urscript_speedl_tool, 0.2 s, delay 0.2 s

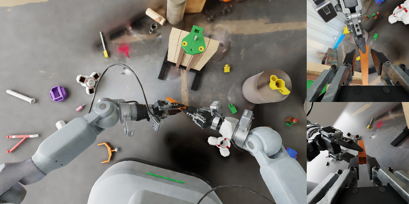R 86 728 23, -83 41 38, 56 59 58, 16. L 75 727 24, 94 34 9, -22 77 -60, 32. Camera 967, -5 100 7, 100 5 0

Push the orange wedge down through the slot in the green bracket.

speedl(in_tool([0.000, 0.000, 0.000, 0.00, 0.00, 0.00]), a=5) # right
rq_move(255) # right
speedl(in_tool([0.000, 0.001, -0.101, -0.01, -0.01, 0.00]), a=5) # left
rq_move(172) # left
